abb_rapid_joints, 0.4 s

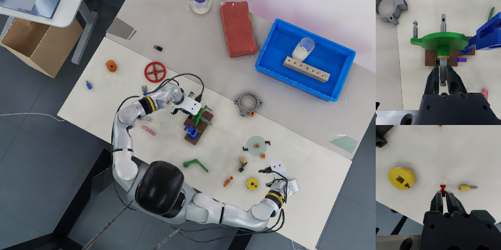R joints -47 -89 73 26 39 23 56, 204 -385 36, 4 5 -100, 64 -77 -2, 7. L joints -82 42 -79 26 -34 19 -64, 327 40 80, -5 -48 -88, -99 13 -2, 12. Camera 49 -72 1468, 16 7 -98, 40 -91 0
T_ROB_R: MoveAbsJ [-46.9,-89.4,72.5,26.1,39.0,22.6,56.5], vmax, fine, tool0;
T_ROB_R: g_MoveTo 7.1;
T_ROB_L: MoveAbsJ [-82.0,42.0,-78.8,26.0,-34.2,19.1,-63.7], vmax, fine, tool0;
T_ROB_L: g_MoveTo 12.0;

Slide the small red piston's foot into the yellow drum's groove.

T_ROB_R: MoveAbsJ [-40.9,-98.0,72.6,20.0,40.2,0.6,57.7], vmax, fine, tool0;
T_ROB_R: g_MoveTo 0.0;
T_ROB_L: g_MoveTo 0.0;
